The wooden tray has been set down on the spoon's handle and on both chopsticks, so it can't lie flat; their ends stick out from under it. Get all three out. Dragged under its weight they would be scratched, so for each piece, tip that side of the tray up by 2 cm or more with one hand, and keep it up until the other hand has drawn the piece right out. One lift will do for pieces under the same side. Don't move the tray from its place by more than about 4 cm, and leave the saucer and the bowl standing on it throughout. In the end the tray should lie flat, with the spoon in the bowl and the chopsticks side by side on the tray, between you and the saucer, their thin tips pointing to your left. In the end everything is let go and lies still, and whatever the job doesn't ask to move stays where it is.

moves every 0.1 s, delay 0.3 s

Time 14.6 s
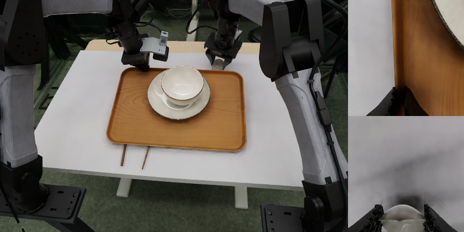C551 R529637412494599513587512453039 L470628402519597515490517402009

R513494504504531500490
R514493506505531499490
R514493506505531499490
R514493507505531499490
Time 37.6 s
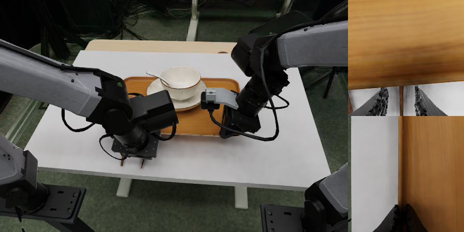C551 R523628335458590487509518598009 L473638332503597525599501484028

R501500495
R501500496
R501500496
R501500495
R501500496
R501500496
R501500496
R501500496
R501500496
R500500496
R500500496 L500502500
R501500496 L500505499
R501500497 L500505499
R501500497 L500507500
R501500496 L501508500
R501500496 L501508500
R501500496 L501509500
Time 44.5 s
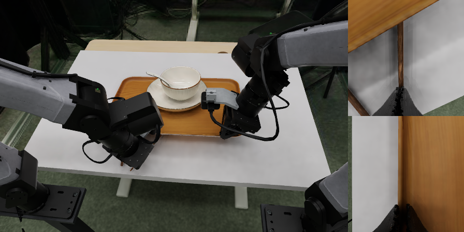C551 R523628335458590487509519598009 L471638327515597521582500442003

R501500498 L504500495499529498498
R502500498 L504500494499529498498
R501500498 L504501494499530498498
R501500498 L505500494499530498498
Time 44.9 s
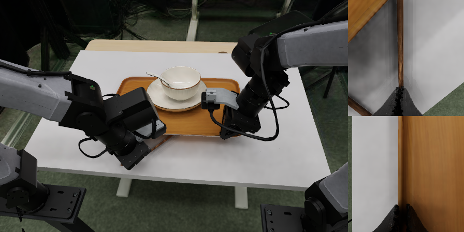C551 R523628335458590487509519598009 L471638327518597516564501423003

R501500498 L505500494499530498498
R501500498 L505500494498529498498
R501500498 L504499493498529498498
R501500498 L503497493498529499498
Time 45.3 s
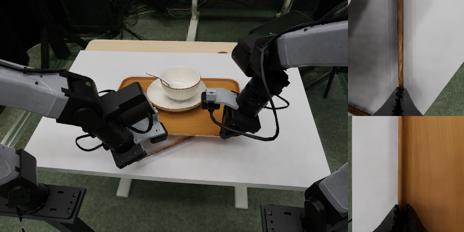C551 R523628335458590487509519598009 L471638327522597511542501409003

R502500498 L500490494498530499498
R501500498 L498483495497530499498
R501500498 L500483495497522499498
R501500497 L503486494497515499498
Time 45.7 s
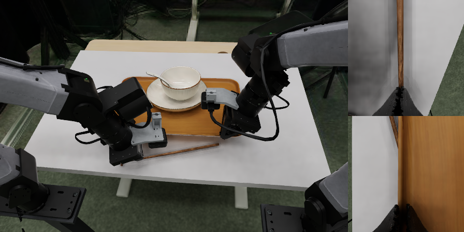C551 R523628335458590487509519598009 L471637327524597505517501401003

R502500498 L503492492497509499498
R501500498 L502495493497505500498
R501500498 L503495494497503499498
R501500497 L504495495497502499498
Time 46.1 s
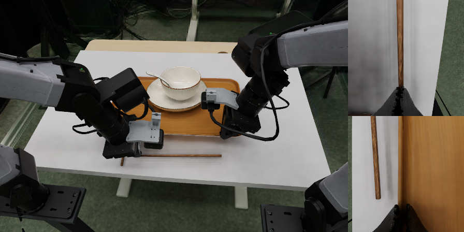C551 R523628335458590487509519598009 L470635327525597501498501400003

R502500498 L504495496497502499498
R501500498 L504496497
R501500498 L502498498
R501500497
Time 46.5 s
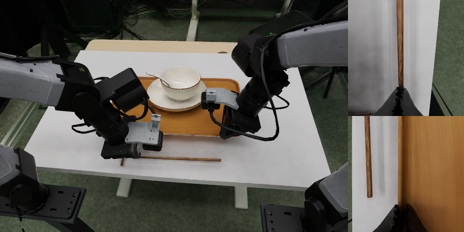C551 R523628335458590487509519598009 L470634326525597498495500400003

R501500498
R501500498
R501500498
R501500498
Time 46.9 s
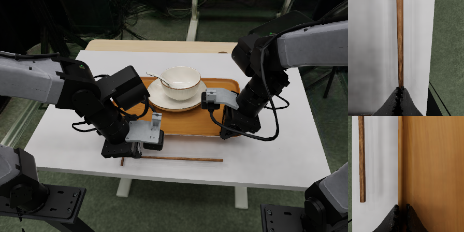C551 R523628335458590487509519598009 L470633326525597497494498400003

R501500498
R501500498
R501500498
R501500498
R501500498
R502500498
R501500498
R501500498
R501500497
R501500498
R501500498
R501500498
R501500498 L497492504
R501500498 L493484507501500500498
R501500498 L488470516502501500498
R501500498 L482460521502502500498
R501500498 L484464529498503500498
R501500498 L486475532493504501498
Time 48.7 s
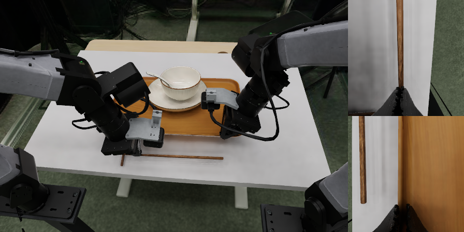C551 R523628335458590487509519598009 L470631327525597497494498400003

R501500498 L488490523490504503498
R501500498 L492503521486505503498
R501500498 L496507518485505502498
R501500498 L499507521486504501498
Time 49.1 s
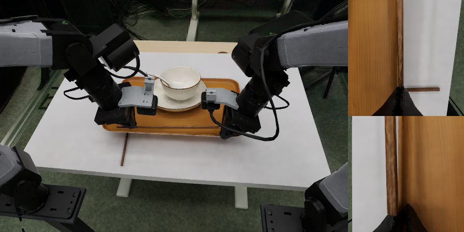C551 R523628335458590487509519598009 L468619341527596499496500400003

R501500498 L501510513490504500498
R501500498 L502512504493504500498
R501500498 L501513499494503500498
R501500498 L501509499495501499498
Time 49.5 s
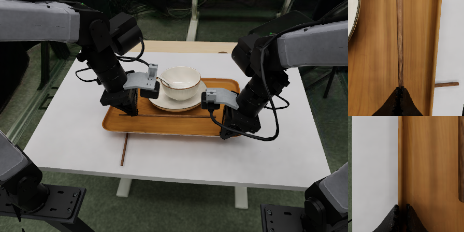C551 R523628335458590487509519598009 L468622351524596488495489401003

R501500497 L502508500497500499498
R501500497 L503507501
R501500498 L504509501
R501500498 L504511501
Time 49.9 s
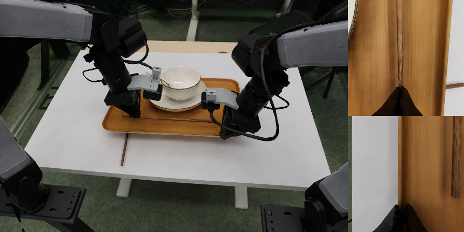C551 R523628335458590487509519598009 L468626351522596482492484402003

R502500498 L505512500
R501500498 L504513499
R501500497 L502511497
R501500497 L501509496
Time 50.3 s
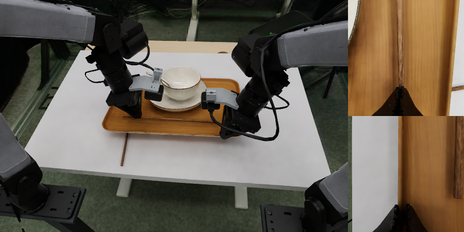C551 R523628335458590487509519598009 L469627352522596482492484402003

R501500498 L499508494
R501500498 L499508494
R501500497 L498508494497499500498
R501500498 L498508493497500500498
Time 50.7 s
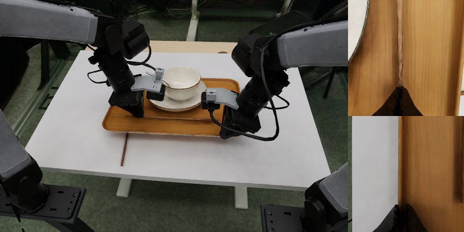C551 R523628335458590487509519598009 L470628354523596484492485401003

R501500498 L498507493497500500498
R501500498 L499505495
R501500498 L500502498
R501500498 L499501498
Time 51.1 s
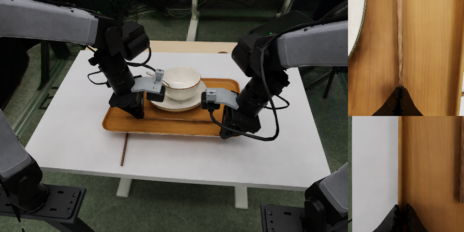C551 R523628335458590487509519598009 L470629353524596483492484402003

R501500498
R501500497
R501500497
R501500497
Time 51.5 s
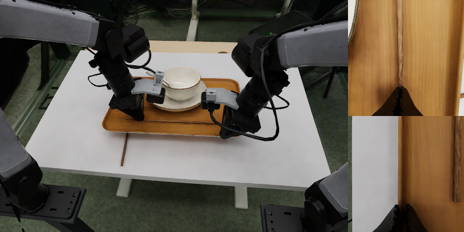C551 R523628335458590487509519598009 L470630352524595481492483402003

R501500498
R501500498
R501500497
R501500498
R501500498
R501500498
R501500498
R501500497
R501500498
R501500498
R501500498
R501500498 L499500500500500500514
R501500497 L499500500500500500511
R501500497 L499500500500500500508
R501500497
R501500497
R501500497
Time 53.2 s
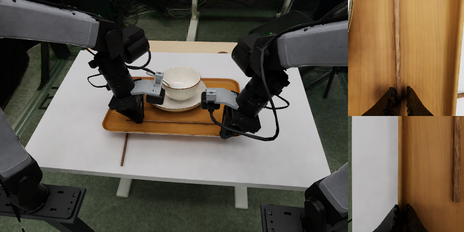C551 R523628335458590487509519598009 L470630351524595480492482402014

R501500497 L500494503
R501500498 L500487504
R501500497 L499479501501507500500
R501500497 L497470499501515500500
R501500497 L497468497503521500500
R501500498 L495471493504525500500
R501500498 L493479489506526502500
R501500497 L493482487509526503500
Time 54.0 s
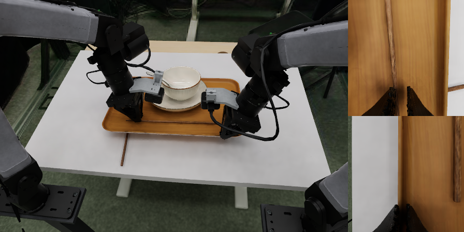C551 R523628335458590487509519598009 L469627351522595478485481403014

R501500498 L495483487512527502505
R501500498 L494486487513526502505
R501500497 L491491486512526504505
R501500497 L489495484511525505500
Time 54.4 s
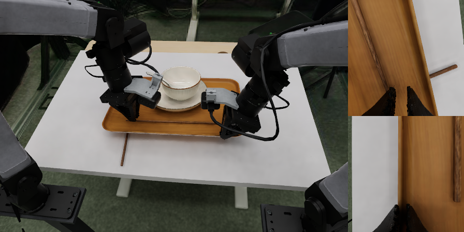C551 R523628335458590487509519598009 L467623348515596477464484408015

R501500498 L489497485511525506500
R501500498 L489496485511525505500
R501500497 L490495487512525504500
R501500497 L490495488512525504500
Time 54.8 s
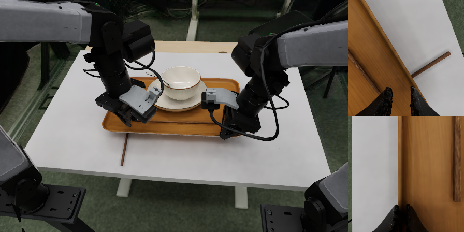C551 R523628335458590487509519598009 L466622343507599485442492419020

R501500498 L492496490513525504506
R501501497 L493498491513525504506
R501500497 L495500494513525503505
R501500498 L497501497513524502500
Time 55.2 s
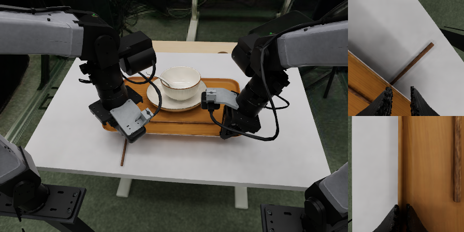C551 R523628335458590487509519598009 L463622337500600493424495435022

R501501497 L500506499513525500500
R501500497 L502510500512525499500
R501500498 L504516504511525498500
R501500498 L507516508510522497500
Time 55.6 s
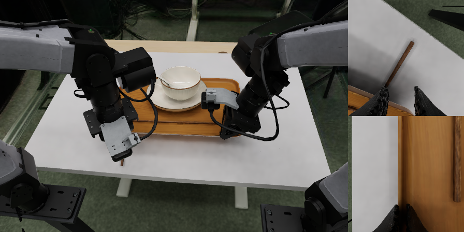C551 R523628335458590487509519598009 L459623331494600502411495455027

R501500498 L510514510510520496500
R501500497 L513506510508514495500
R501501497 L514504510508512494500
R501500498 L513503510507511494500
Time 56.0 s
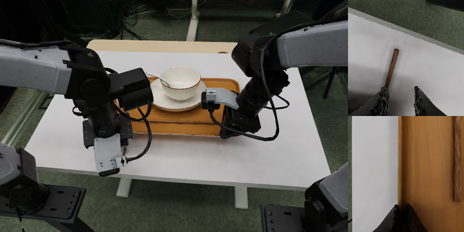C551 R523628335458590487509519598009 L456630329491599508403494475027

R501500497 L510505508507511496500
R501500497 L510504507506510496500
R501500497 L511503508506510496500
R501501497 L510504508506509496500
